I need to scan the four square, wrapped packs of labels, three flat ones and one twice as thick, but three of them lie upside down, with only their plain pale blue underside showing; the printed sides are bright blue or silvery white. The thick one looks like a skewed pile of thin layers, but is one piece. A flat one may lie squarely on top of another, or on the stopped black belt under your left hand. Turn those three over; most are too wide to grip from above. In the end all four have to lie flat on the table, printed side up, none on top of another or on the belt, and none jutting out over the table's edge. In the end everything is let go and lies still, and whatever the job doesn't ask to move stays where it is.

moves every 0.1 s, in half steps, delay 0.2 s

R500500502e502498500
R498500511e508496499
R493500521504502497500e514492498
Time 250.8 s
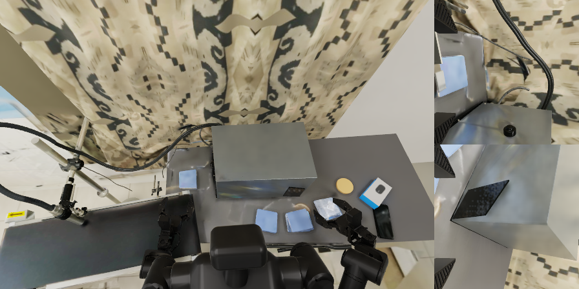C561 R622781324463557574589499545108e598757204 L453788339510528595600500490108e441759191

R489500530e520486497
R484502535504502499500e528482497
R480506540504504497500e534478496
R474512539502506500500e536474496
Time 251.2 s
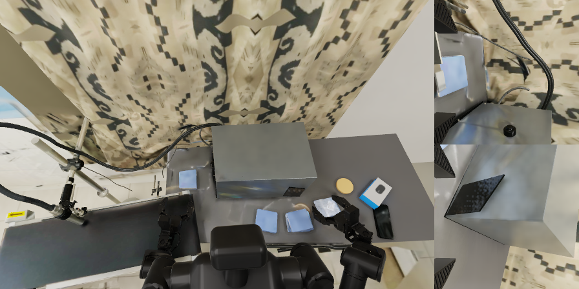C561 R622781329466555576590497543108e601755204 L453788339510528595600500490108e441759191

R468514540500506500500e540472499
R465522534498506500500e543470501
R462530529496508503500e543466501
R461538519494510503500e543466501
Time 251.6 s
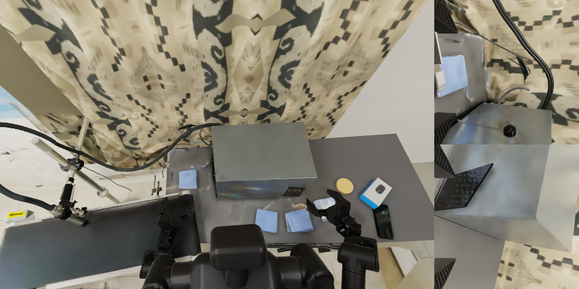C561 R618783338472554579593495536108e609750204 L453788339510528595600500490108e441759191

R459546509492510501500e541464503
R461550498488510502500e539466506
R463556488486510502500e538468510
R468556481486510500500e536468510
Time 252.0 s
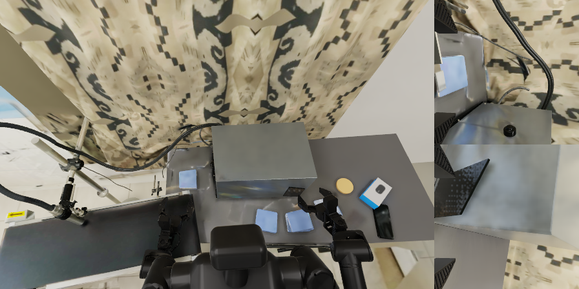C561 R612790342479557580596498527108e617744204 L453788339510528595600500490108e441759191

R471556472484510501500e532470511
R475552470484510499500e528476511
R479548469484508499500e524480512
R481540469486506498500e520482509
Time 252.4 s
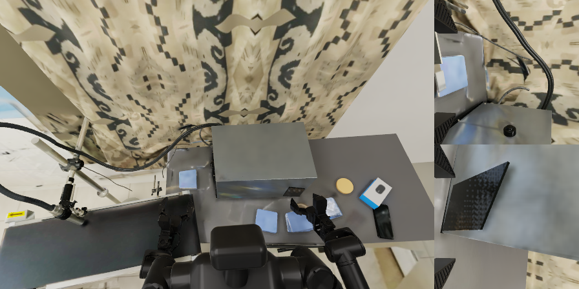C561 R607801339486565575598500518108e624738206 L453788339510528595600500490108e441759191

R488528476490504500500e513486506
R489518484e507492503
R497508492e502496502
R499504496
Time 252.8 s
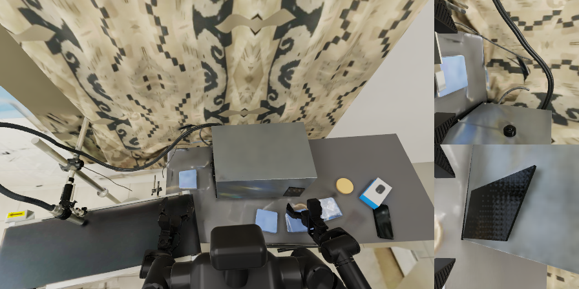C561 R605808333490571570599501514108e627735208 L453788339510528595600500490108e441759191

hold
hold
hold
R500506500500502498483
R500510500500502498483
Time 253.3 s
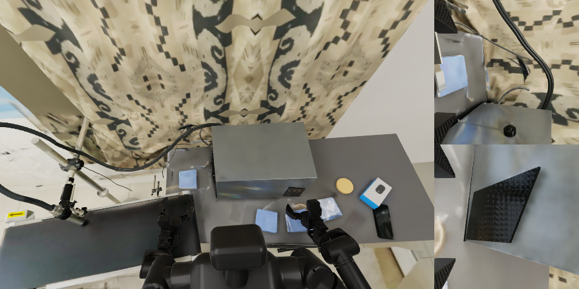C561 R604809333490571570599501514108e628734208 L453788339510528595600500490108e441759191

R498512502500500500469
R500512502500500500476
R498512502500500500468
R498512502500498500478
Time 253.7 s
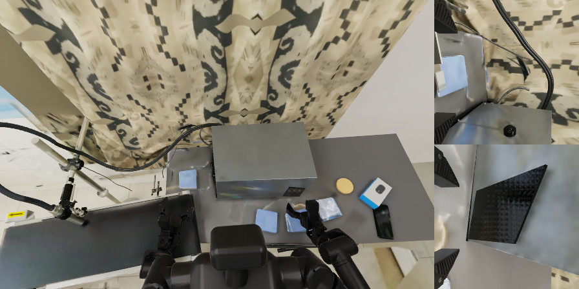C561 R605811332491571569599500513083e627735208 L453788339510528595600500490108e441759191

R498506490500498502486
R498500478500500502495
R501500469
R501500469
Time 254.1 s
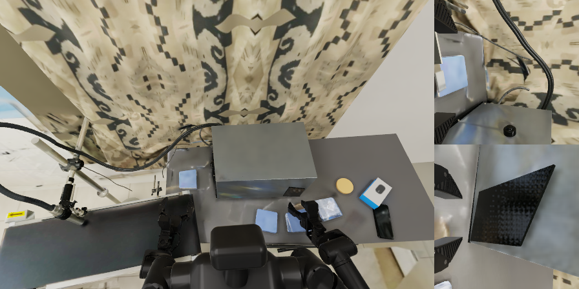C561 R604813331490571569599500514057e627735208 L453788339510528595600500490108e441759191

R501502469
R499502472
R499502472
R499502470
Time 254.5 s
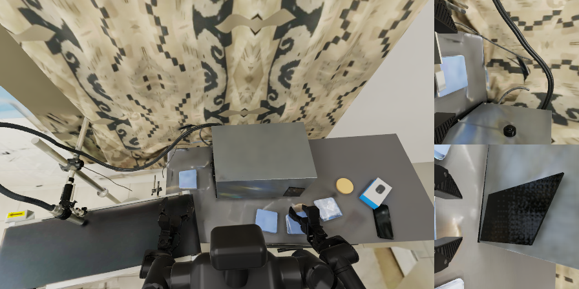C561 R604813326490571570599500513057e625731202 L453788339510528595600500490108e441759191

R501502467
R500502465
R500502465
R499504472
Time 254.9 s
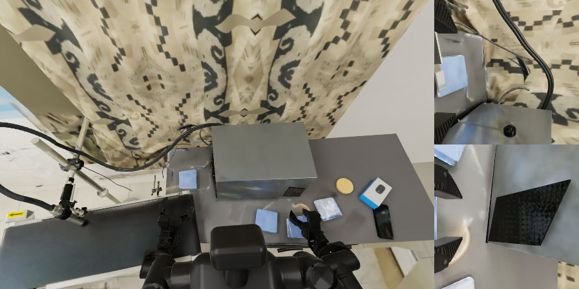C561 R604812320490571570599500513057e623727198 L453788339510528595600500490108e441759191

R499504472
R499502468
R498502466
R498504466
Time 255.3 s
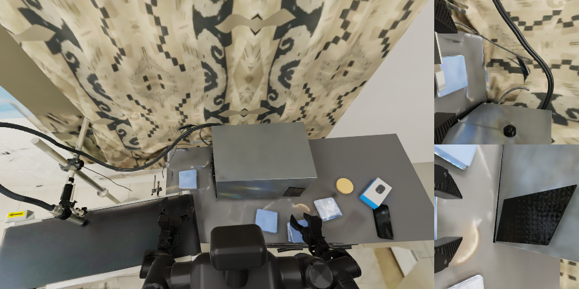C561 R604812315490571570599500513057e620723194 L453788339510528595600500490108e441759191

R498504466
R499504470
R498504476
R499502480
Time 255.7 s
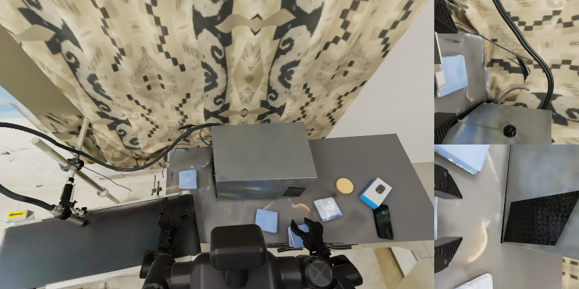C561 R604812309490571570599500513057e617718191 L453788339510528595600500490108e441759191

R498482490
R500462498
R506438473510500500509
R510426438518500501509
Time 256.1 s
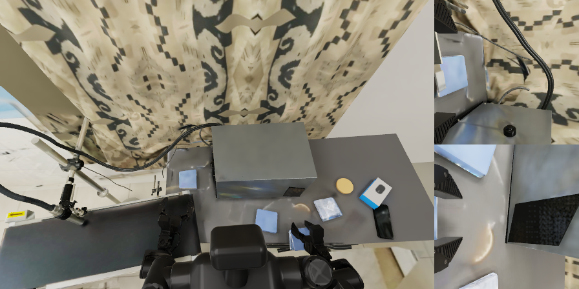C561 R604810306490571569599501513057e614713188 L453788339510528595600500490108e441759191

R517430410516504501517e434374466
R517432410514504502513e449378488
R515436406512500502519
R517434410514502502513
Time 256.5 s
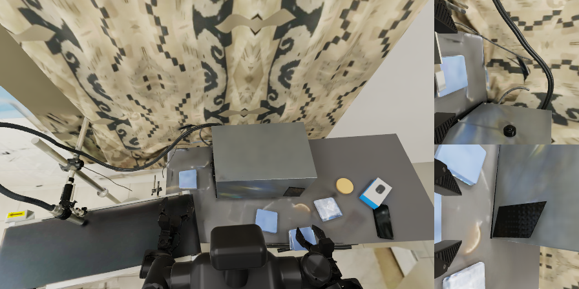C561 R605793297489560579599500514070e604696182 L453788339510528595600500490108e441759191

R515464445502528538509e508430523
R508496476488550575500e571436549
R489506494487550589500
R487502496487552589500
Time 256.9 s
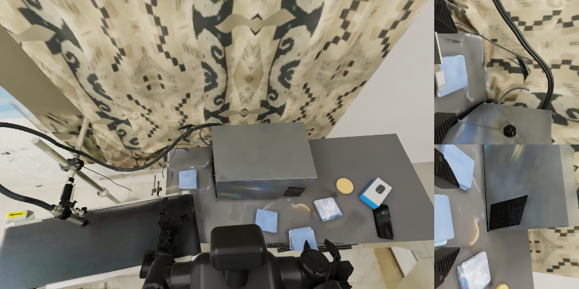C561 R608783284490553584598519500086e599679184 L453788339510528595600500490108e441759191

R489502498486552587500
R490500500486552587500e555454564
R492498501488552587500e547456563
R492498501489554589500
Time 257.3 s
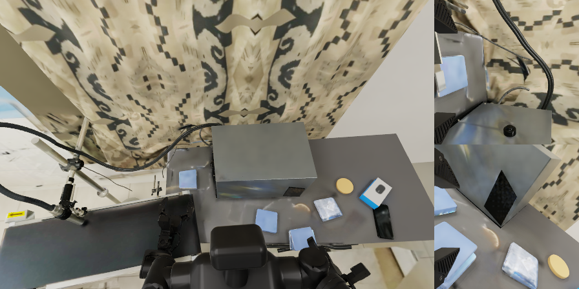C561 R608784283489553584558572462086e612670195 L453788339510528595600500490108e441759191

R496498503492530552500
R499496504499508516500
hold
hold
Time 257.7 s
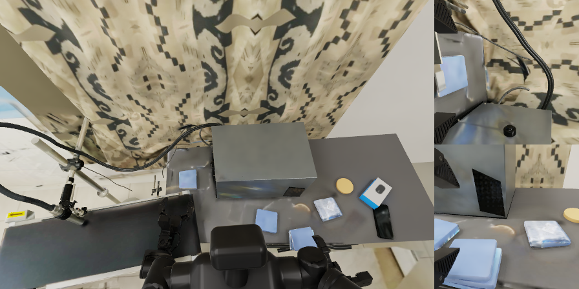C561 R606783283488553584507585447086e618664203 L453788339510528595600500490108e441759191

hold
R504502499e499506496
R517510495506502497500e499522480
R535522488512506496500e495548460
R541538481517510495500e493574446
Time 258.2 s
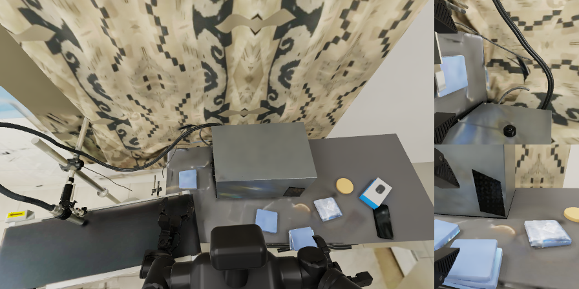C561 R607784283488553584507585448086e618665202 L453788339510528595600500490108e441759191

R537552478520510497500e490594441
R522566476520508499500e486610443
R505576479518506501500e484620452
R484584487517506505500e484622464
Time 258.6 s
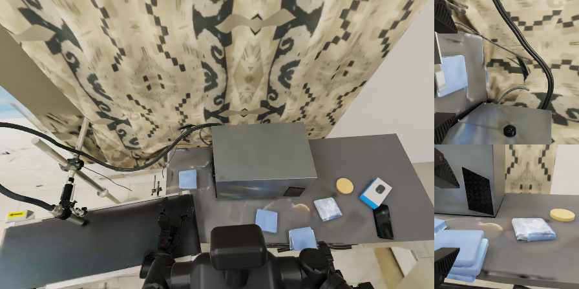C561 R614792278494543590507590458086e616680193 L453788339510528595600500490108e441759191

R467580497517502507500e484618476
R460572503515500508500e484606487
R463556506511498506500e487580494
R473534507507498505500e492550499
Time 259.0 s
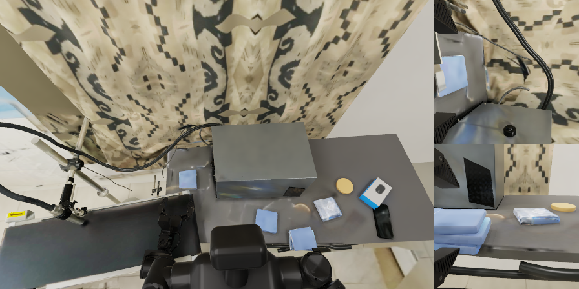C561 R611808275495532595503595468086e614701187 L453788339510528595600500490108e441759191

R489514506e496520501
R496504503
hold
hold
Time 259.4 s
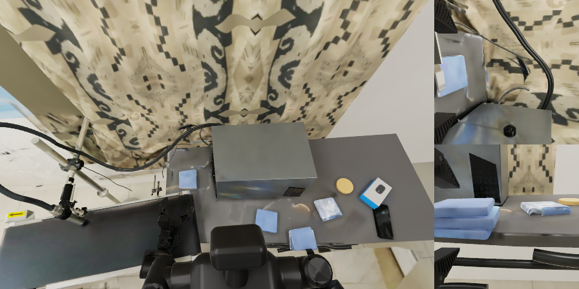C561 R607814276493528596501596472086e612712186 L453788339510528595600500490108e441759191

hold
R500504510504500499500
R499510520510500500500
R498512527510500500500
R498512527506500501500
R498506527
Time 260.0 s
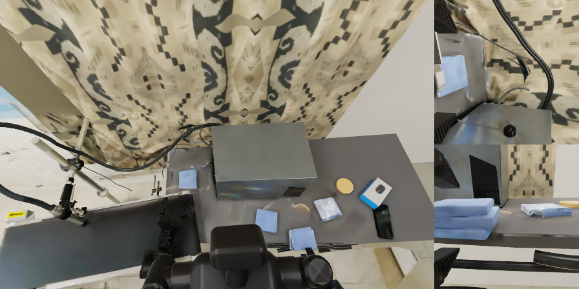C561 R606815278493524597501597476086e612715187 L453788339510528595600500490108e441759191

R498502527
R499500529
R499498529
R502492514502500500484
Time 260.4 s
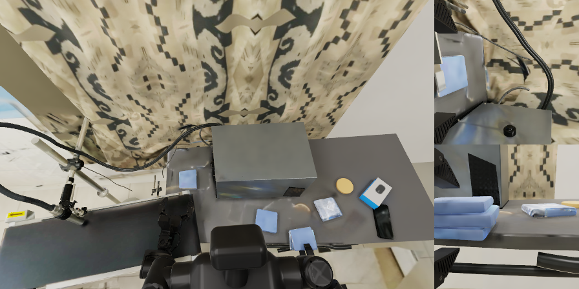C561 R606817283493522597500598478086e612719187 L453788339510528595600500490108e441759191

R504488499502500500484
R502488489500500500471
R502486488500500500478
R502484488500500500470
